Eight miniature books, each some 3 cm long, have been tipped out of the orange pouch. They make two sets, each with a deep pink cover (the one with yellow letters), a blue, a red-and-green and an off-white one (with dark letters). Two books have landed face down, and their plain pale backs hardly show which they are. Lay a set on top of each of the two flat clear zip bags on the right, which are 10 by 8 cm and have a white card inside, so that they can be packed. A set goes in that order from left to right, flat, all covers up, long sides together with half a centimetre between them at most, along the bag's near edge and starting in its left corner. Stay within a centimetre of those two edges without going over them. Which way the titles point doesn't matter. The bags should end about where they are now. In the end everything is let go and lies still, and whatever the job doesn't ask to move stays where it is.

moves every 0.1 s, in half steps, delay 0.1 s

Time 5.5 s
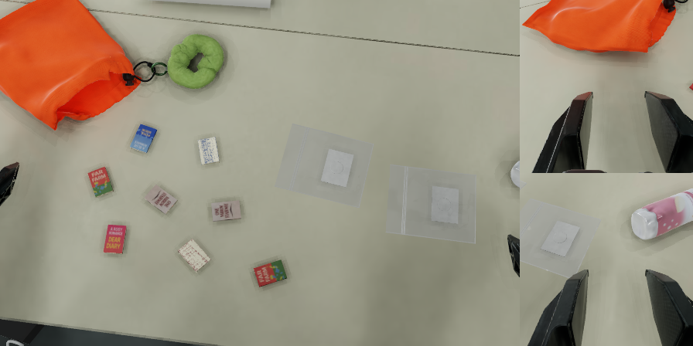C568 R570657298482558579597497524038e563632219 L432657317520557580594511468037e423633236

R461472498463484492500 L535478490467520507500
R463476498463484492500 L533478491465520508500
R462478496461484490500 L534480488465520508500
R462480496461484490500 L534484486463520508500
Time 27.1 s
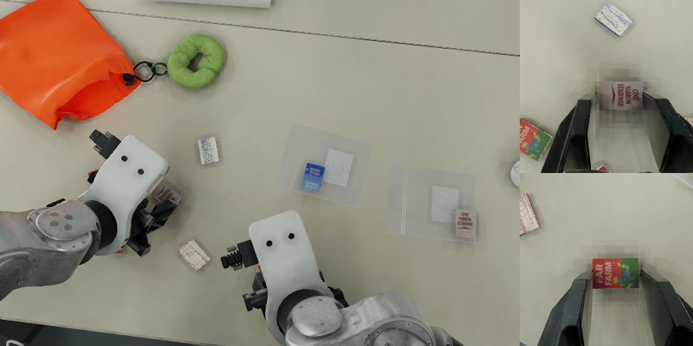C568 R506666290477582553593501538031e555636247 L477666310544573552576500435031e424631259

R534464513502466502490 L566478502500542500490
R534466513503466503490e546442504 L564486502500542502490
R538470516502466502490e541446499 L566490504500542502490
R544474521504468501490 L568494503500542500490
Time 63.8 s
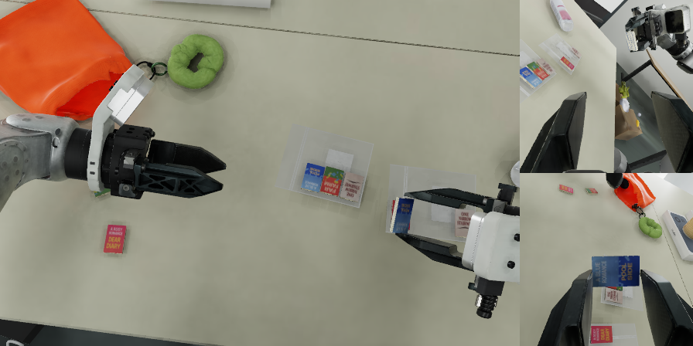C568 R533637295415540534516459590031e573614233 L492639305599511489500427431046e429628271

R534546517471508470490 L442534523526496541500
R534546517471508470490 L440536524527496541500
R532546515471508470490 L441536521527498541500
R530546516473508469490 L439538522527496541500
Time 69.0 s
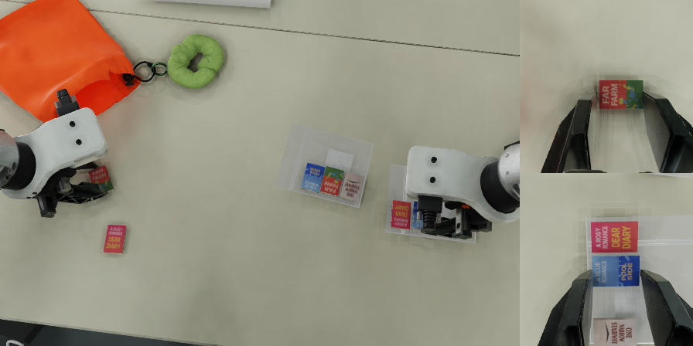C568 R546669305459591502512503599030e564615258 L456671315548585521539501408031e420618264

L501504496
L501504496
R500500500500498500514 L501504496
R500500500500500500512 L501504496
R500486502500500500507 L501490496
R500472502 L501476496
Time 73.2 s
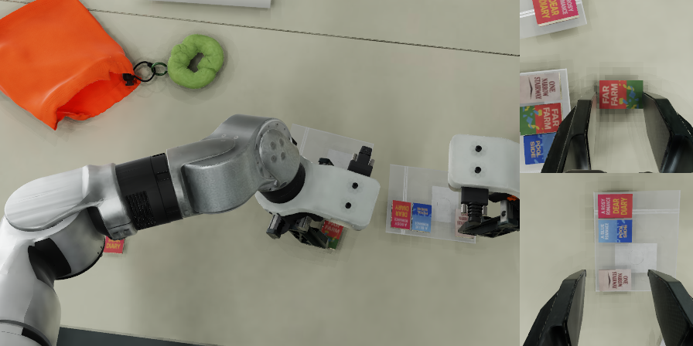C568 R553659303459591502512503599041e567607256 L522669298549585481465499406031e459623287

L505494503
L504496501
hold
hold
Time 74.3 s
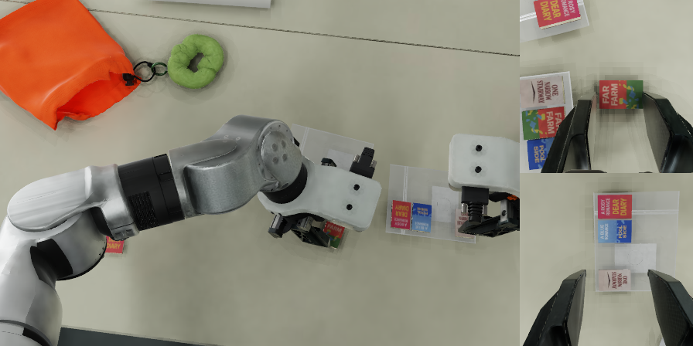C568 R553659303459591502512503599041e567606256 L522670299549585482464501407031e460623287

L497506497
L497504497
L497504497
L497504497
L498504498
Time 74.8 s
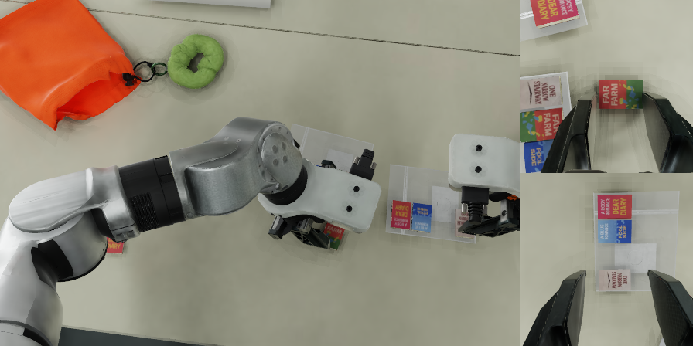C568 R553659303459591502512503599041e567606256 L522671299549585481464501407031e460624287

hold
hold
hold
L500500500498500502514
L500500500498500502511
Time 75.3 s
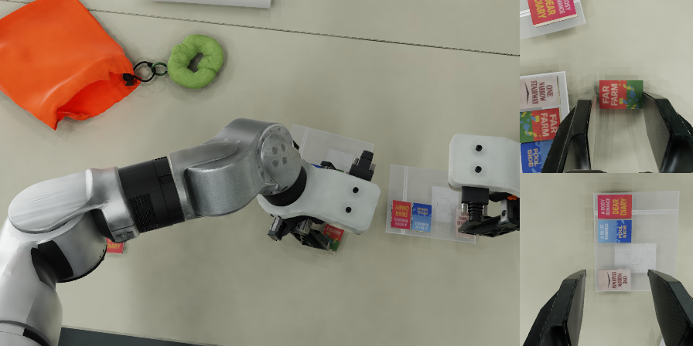C568 R553659303459591502512503599041e567606256 L522671298549585481464500407032e460624287

L500500500500500500507
hold
L502496500
hold
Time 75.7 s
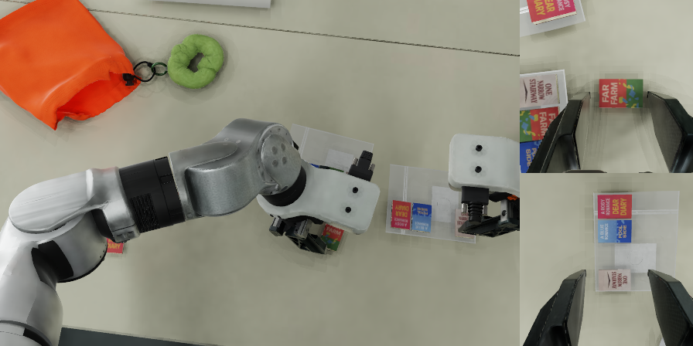C568 R553659303459591502512503599041e567606256 L522671298549585481464500407041e460624287

R487502499500502500500 L502484500
R473504498500504500500 L500470502
R452506496500508500506 L476462501500496500500
R441510493498510500506 L448462497498492500500
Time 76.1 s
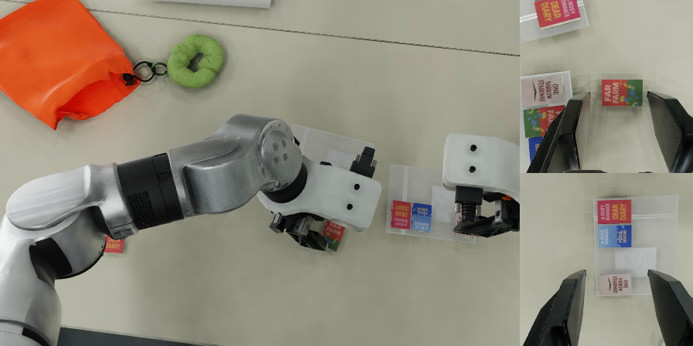C568 R551659304459591503514503599042e567606256 L521668299549585482464501407041e458623287

R445510492498510500500 L431470495498490500506
R451508490498508500500 L428478487498492498506
R457508491498508500500 L428482489498492498500
R459508493498508500500 L426484490499492496500
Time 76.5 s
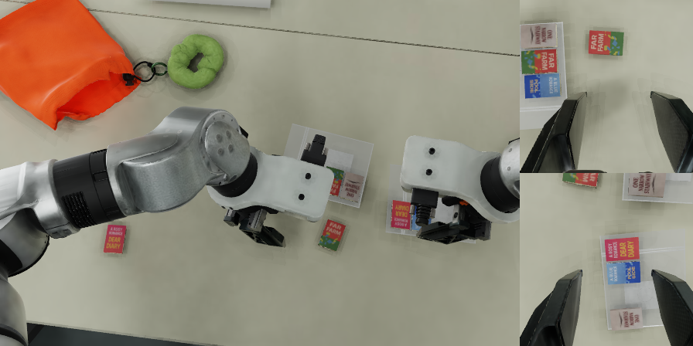C568 R542660303460591505520503598046e568605255 L508664299549586485470501405046e447620286

R458508495500508500500 L426488492499490496500
R456506493500508502500 L426490492499492496500
R454506496500506502500 L429492493499492496500
R456508493500506500500 L427496494502492498500
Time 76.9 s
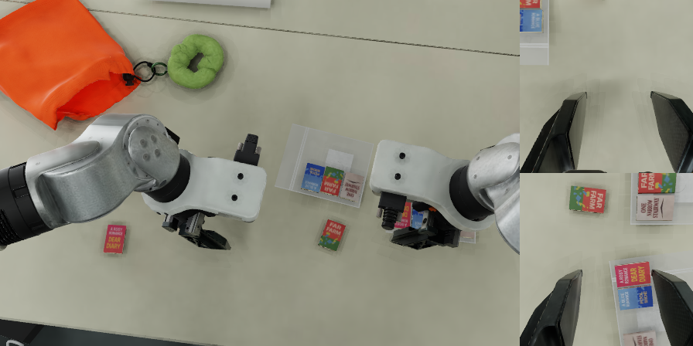C568 R535661302460591507525503597046e567606256 L493663298550586488476500403046e433618280

R456510493500508500500 L427498496502492498500
R458510495500508500500 L428502497501490496500
R458512495500508500500 L428504497501490496500
R464512494500506500500 L433504501501490496500
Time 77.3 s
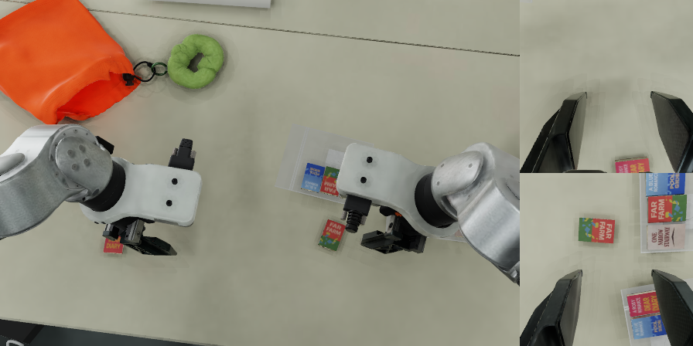C568 R528663301461591509529503596046e566607257 L479664297550586490482499402046e423614272

R474510493 L454502504502494498500e479490468
R481512496500504502500 L464506504502494498500e486498474
R481514498 L464512504502494500500
R481512498 L460514505502494502500
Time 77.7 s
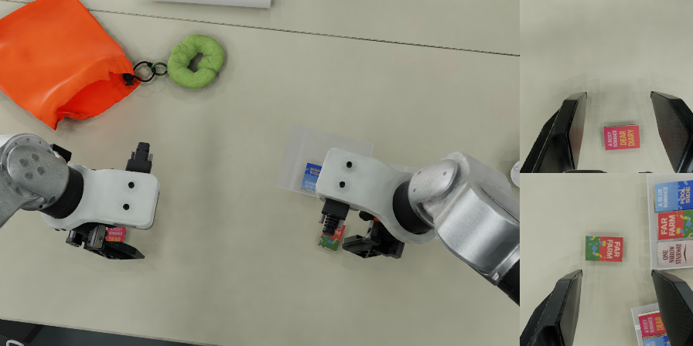C568 R524665301461591510533503595046e564609259 L471665296552585492486500401046e419612266

R485510497500502500500 L466512505502494500500
R487510497 L470510505502494502500
R487508497 L474510504500494502500
R489506498 L476510501
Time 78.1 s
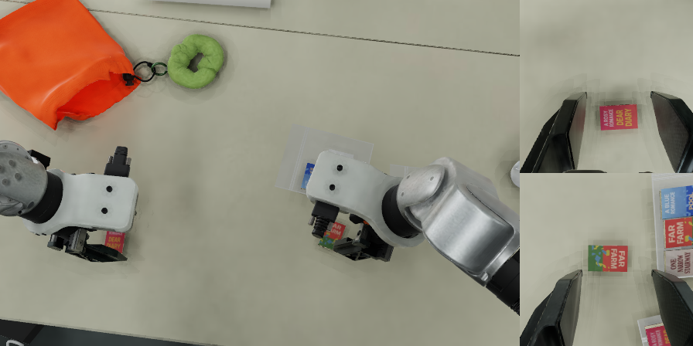C568 R522666301461592511534503594046e563611259 L466667296553585494488500401046e418611263

R489506498502500502500 L476510501
R489508498 L474510502500494502500
R489506496500502502500 L476510501500494502500
R489504496 L480508500
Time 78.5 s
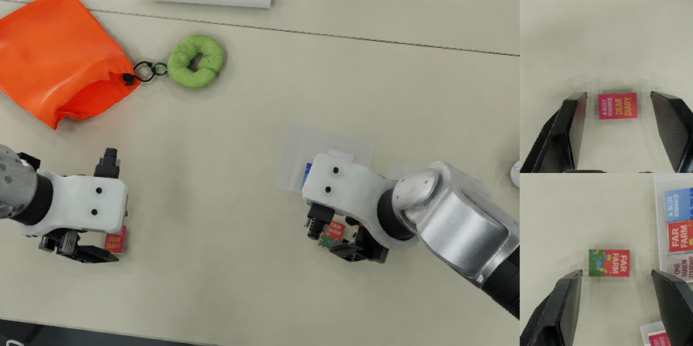C568 R522668301461592512535503594046e563612260 L464668296553585495489501401046e417610262

R493502497 L486504501
R493500497 L488504501
R493500497 L490504500
R493500497 L490504500
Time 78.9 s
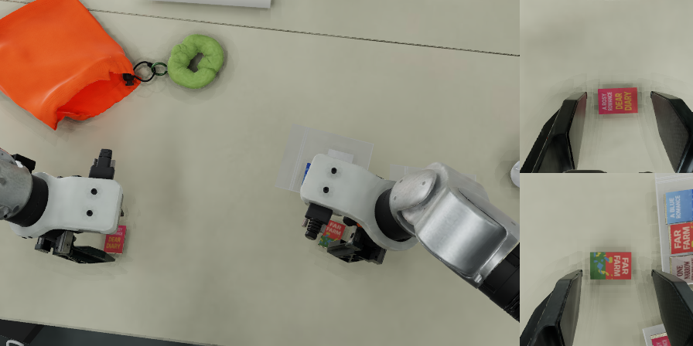C568 R521668300461591512536503593046e563612260 L463668297553585495490501401046e417610262

R496500499 L492504500
L494502499
hold
hold
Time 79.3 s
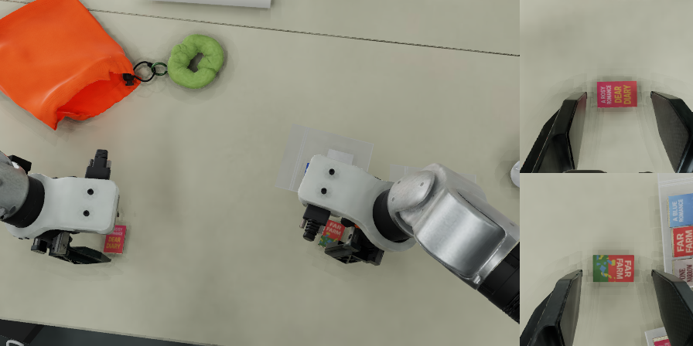C568 R521668300461591512535503593046e563613260 L462669297552585496491501400046e417610262

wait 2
R500506500 L502506500
R500512498 L502512502500496500500
R500516498 L502518502
R500518500 L500520500498496500500
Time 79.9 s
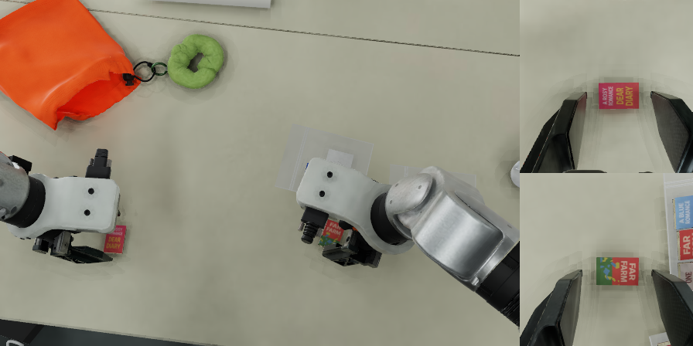C568 R520669300460591511535504594046e563613260 L462669297553585497492501400046e417610262

R502516502 L498518498
R504510501 L498512498
R504506501 L500508498
R504504501500500498476 L502504498500500500476
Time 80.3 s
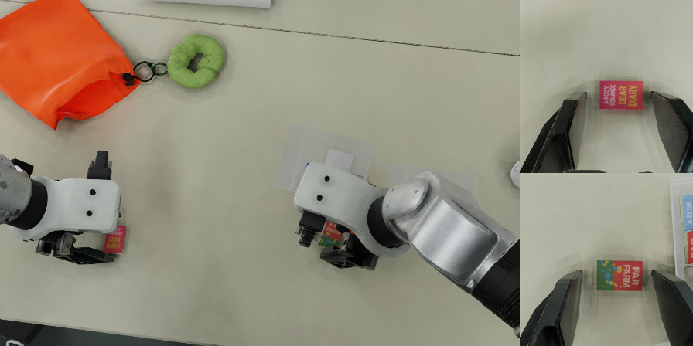C568 R519671300460591511535504594046e562614259 L462672297553585497494500400046e417612262

R504504501500500498476 L502504498500500500476
R504502501500500498487 L501504496498500500487
R504502501502500498492 L501502496498500502492
R504502499502500498492 L501502496498500500492
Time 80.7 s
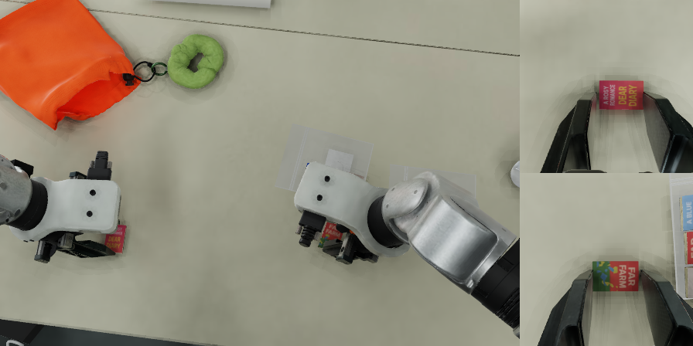C568 R520671300460591512535504594031e562615259 L462672297553585497494500400031e417612262

R504502499500500498492 L501502496500500500492
hold
hold
hold
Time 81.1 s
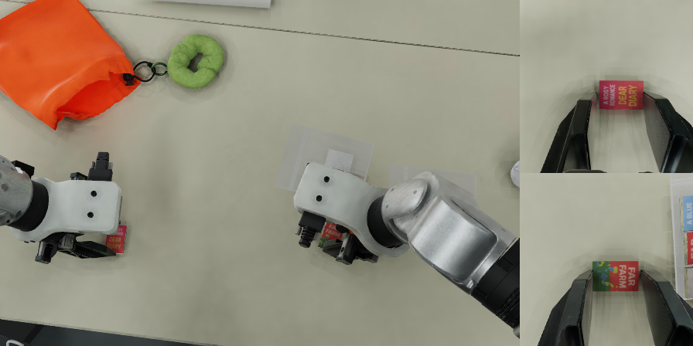C568 R520671300460591512534503594031e562614259 L462672297553585498494501400031e417612262

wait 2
R502488500 L500488498
R502474500 L500474498
R511462502500496502490 L524460509498504500490
R511452504501490506490 L552452521500506498490
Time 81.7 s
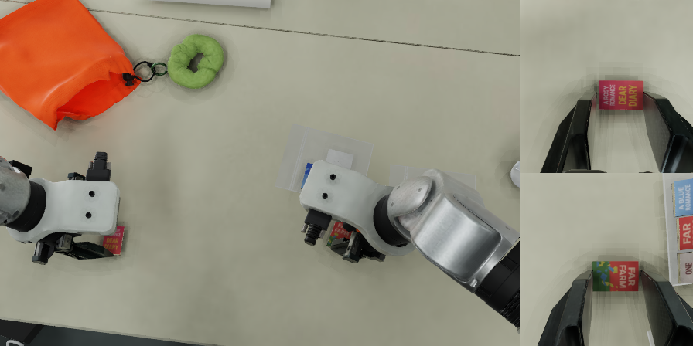C568 R522669300464592512536502593031e563613259 L462670297552585497494500400031e417611262

R505464503501490506490 L543468517
R511474504503488505490 L542484513498504502490
R524478505503488503490 L554486521498506502490
R537472510503486503490 L572480529500508502490
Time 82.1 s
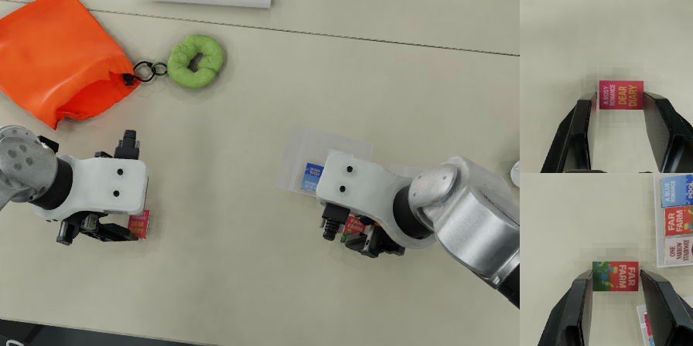C568 R526665300462592509532504595031e565609258 L471664300553585495490500400031e420612267

R523478509503488503490 L541490520
R525484511503488503490 L540496522499502504490
R531486510503488503490 L553494527500504502490
R544486513504488501490 L571490534502508500490
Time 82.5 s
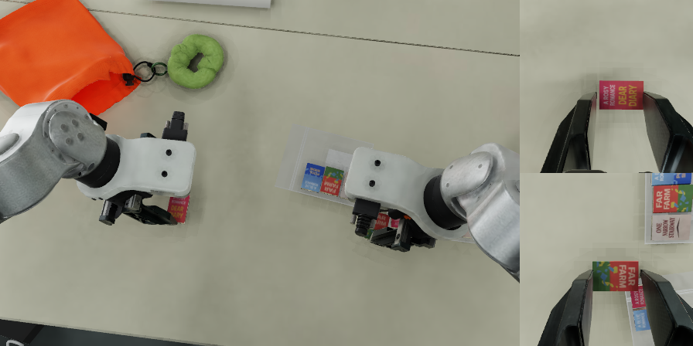C568 R532662300460592506526505596031e567607256 L482662304553585492486500401031e427616275

R529488510504490501490 L542496525
R529490510505488503490 L543500527501502504490
R535492511503488503490 L558498530502504502490
R546494512503486503490 L575496535504508501490
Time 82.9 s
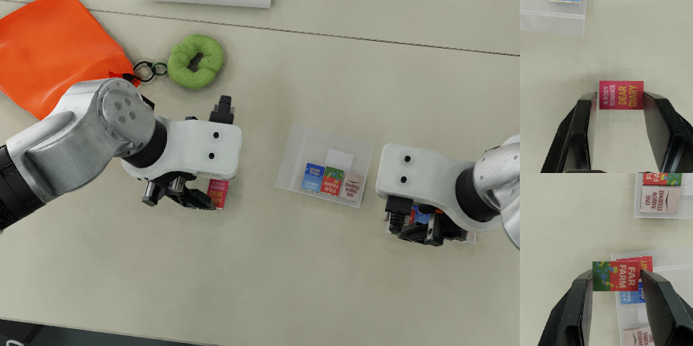C568 R539661301460592505521504598031e567606255 L493662308552585490482499402031e435619282

R532498507502490502490 L545498529
R526502507502490502490 L539502528502504502490
R524506505500490502490 L542504525
R526508507501492504490 L550504524504506499490
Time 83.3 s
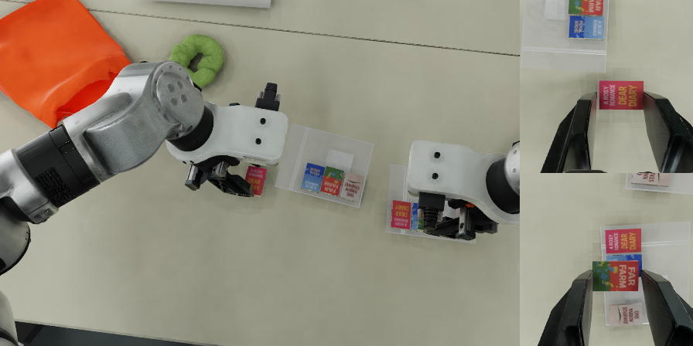C568 R545662303460592503515504599031e567607255 L502663312551585488479498402031e445619286

R521508504501492504490 L536502525504504501490
R517504504503494503490 L531498522504504499490
R511502504502494502490 L527496519
R507500503 L520494516
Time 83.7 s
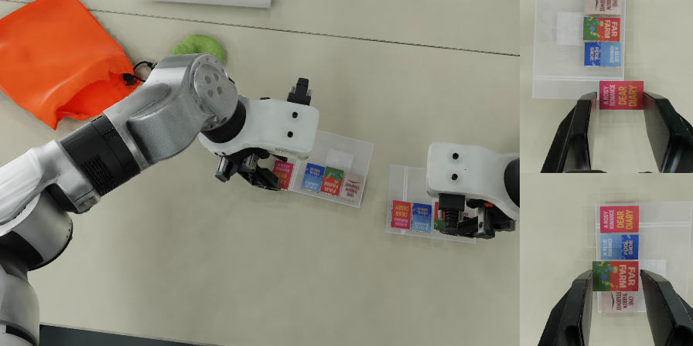C568 R550664303460591501512504599030e566608257 L508665314551585486477498403031e453620288

R502504502 L515496513506504499490
R498510502 L510500510506504499490
R497514503 L510502508506504499490
R498514502 L510504506
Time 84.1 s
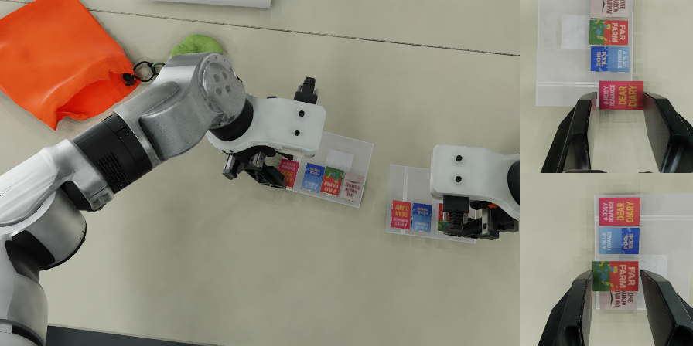C568 R551665303460591501511504599030e566609257 L510667315551585486476498403031e456620288

R498512502 L509506504
R498506502 L509500504
R497500503 L507494505
R496498501 L507492505
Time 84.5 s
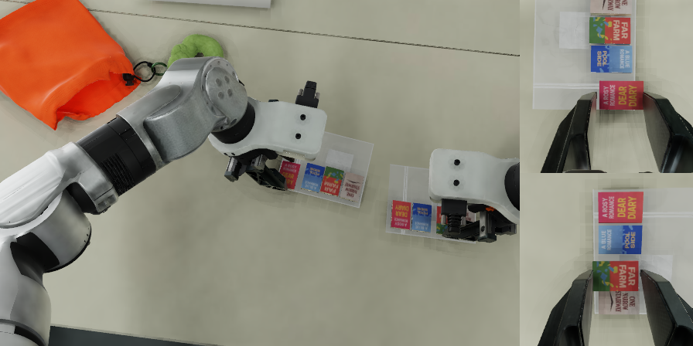C568 R551667303460592501511504599030e565610258 L510669315551585486476498403031e457621288

R494498501 L507492505
R494498501 L507492505
R496496501 L509490502
R496498501 L507490503
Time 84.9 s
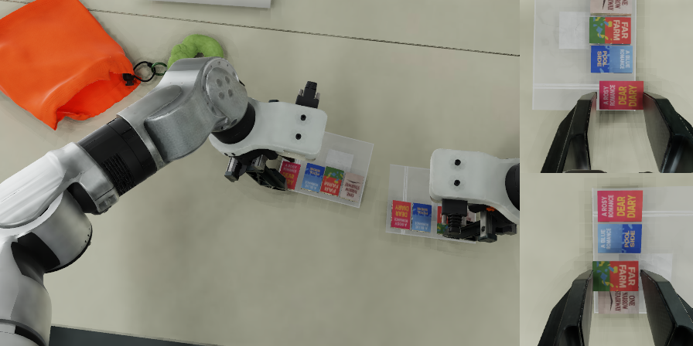C568 R551667303460592501511504599030e565611258 L510669315551585486476499403031e457621288

R496498501 L505492503
L502494502
L502498502
hold
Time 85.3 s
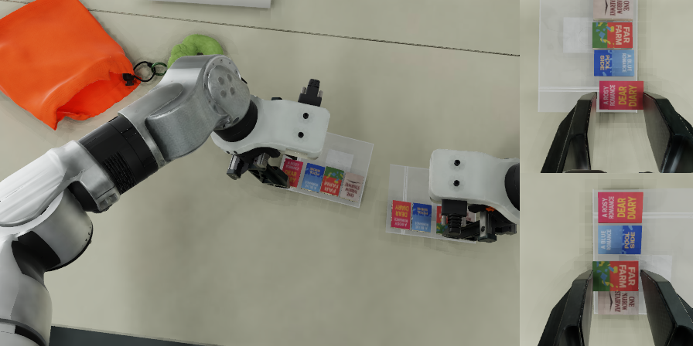C568 R551667303459591501510504599030e565611258 L511668316551585487475500403031e457621288

hold
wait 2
R501504504 L501504504
R501508506 L502508508
R504508507 L502510508
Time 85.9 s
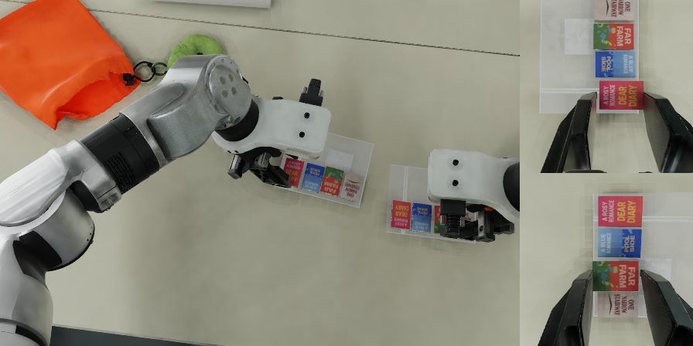C568 R550667304459591501510503599030e565611258 L511668316551585487475500403031e457621288

R505510505 L501512506
R504512501 L498512502
R504510499 L498508500
R504506499 L498504500
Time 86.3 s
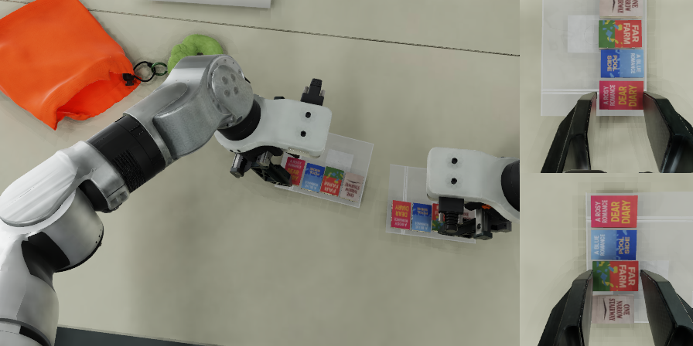C568 R550669304458591501511503599030e563612259 L512670317551585487475500403031e459621288

R502504500 L498504498
R502502500 L498504498
R504502499 L500504498
L500504498
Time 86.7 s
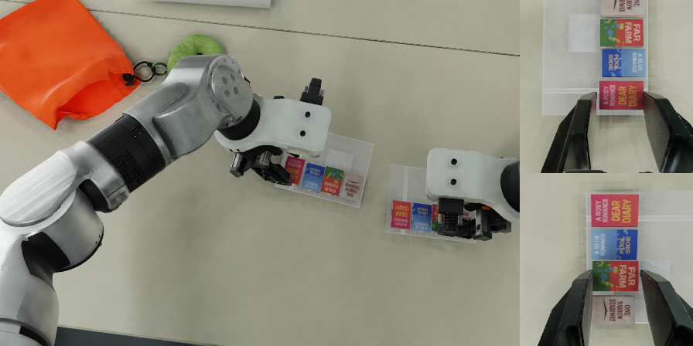C568 R550669304458591501510503599030e563612259 L512670317551585487475500403031e459621288

hold
hold
hold
R500500500500498500514 L500500498498498500514
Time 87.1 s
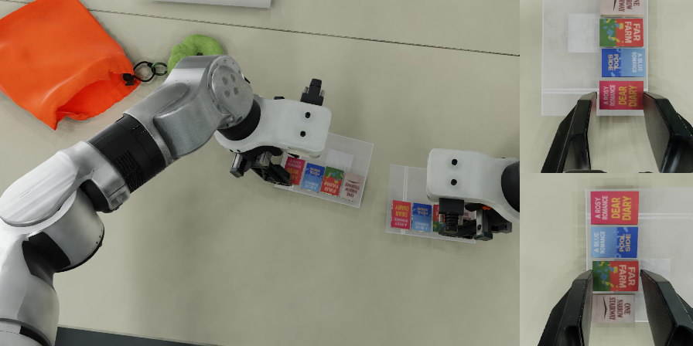C568 R551669304459591501511503599030e563612259 L512670317551585487475500403031e459621288

R500500500500498500512 L500500498498498500511
R500486500500500500507 L500486498498500500507
R500472500 L500472498
R501454494 L495454495
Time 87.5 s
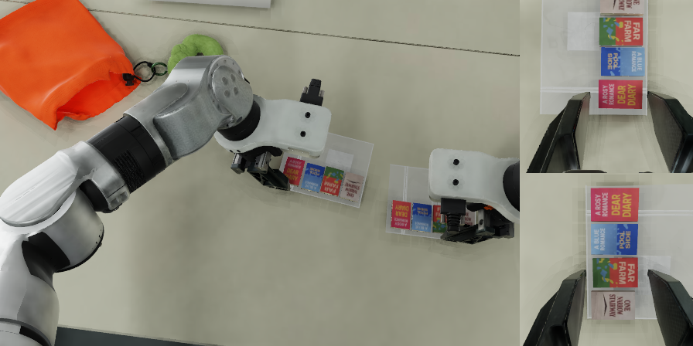C568 R551668304459591501511503599041e564611258 L511670317550585487475500403041e458621289

R501444487 L492440492
R508434470 L478428476
R513428456 L466424465
R503450469 L477446470
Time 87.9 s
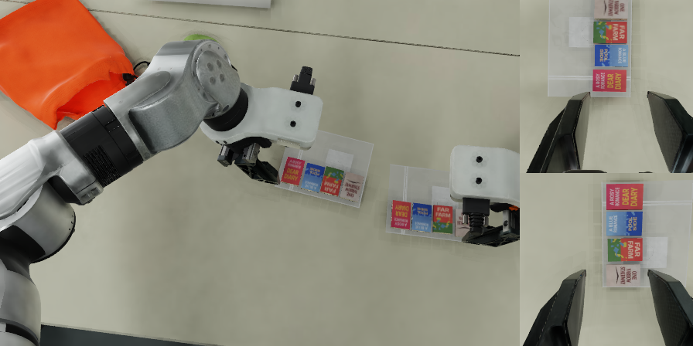C568 R555659300461592501512504599041e568606254 L507660315550586488476500403041e453618289

R490474490501496506500 L496474480
R486492503503496505500 L505492493
R493492504 L502494500
R493492506 L502494500
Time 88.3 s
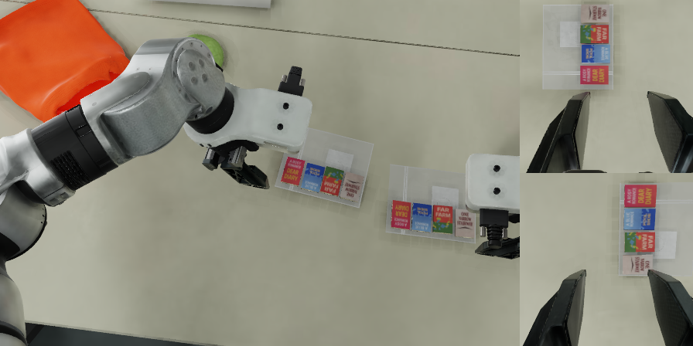C568 R555655297460592500510504599041e570603250 L505656312550586487475500403041e449616289

R495494503 L502494500
R497496503 L502496500
hold
hold
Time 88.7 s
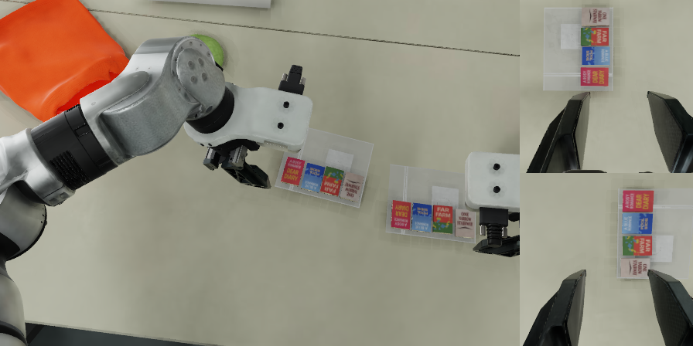C568 R555654297459591501510503599041e570603250 L506655312551585487475500403041e449616289

hold
hold
hold
hold
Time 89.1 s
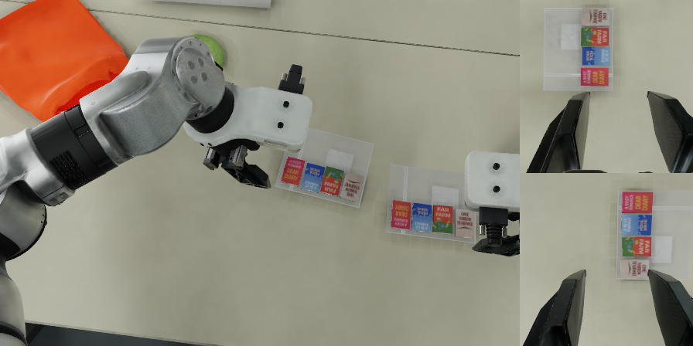C568 R554654297459591501510503599041e570603250 L506655312551585487475500403041e449616289

hold
hold
hold
hold
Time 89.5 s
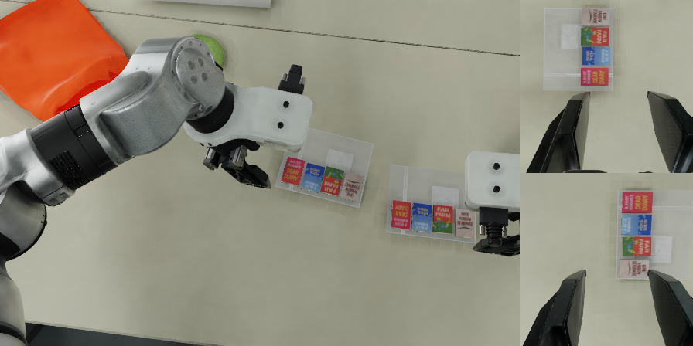C568 R554654297459591501510503599041e570603250 L506655312551585487475500403041e449616289

hold
hold
hold
hold
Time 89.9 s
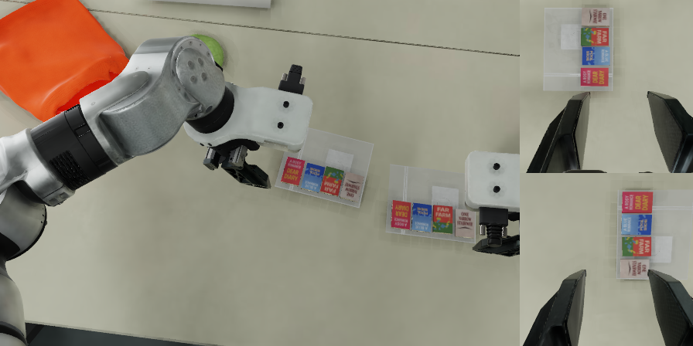C568 R554654297459591501510503599041e570603250 L506655312551585487475500403041e448616289

done
